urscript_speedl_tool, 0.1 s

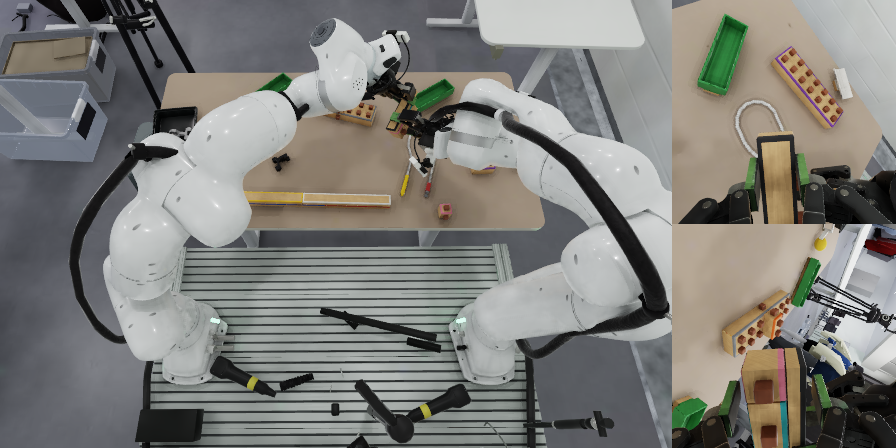R 170 871 694, -67 46 58, -58 -82 -1, 62. L 184 833 743, 64 75 16, 68 -46 -57, 32. Camera 1043, -1 91 41, 100 1 0

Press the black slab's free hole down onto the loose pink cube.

speedl(in_tool([0.023, 0.001, 0.008, -0.01, 0.04, 0.00]), a=5) # right
rq_move(62) # right
speedl(in_tool([-0.001, -0.003, -0.002, 0.00, 0.00, 0.00]), a=5) # left
rq_move(255) # left
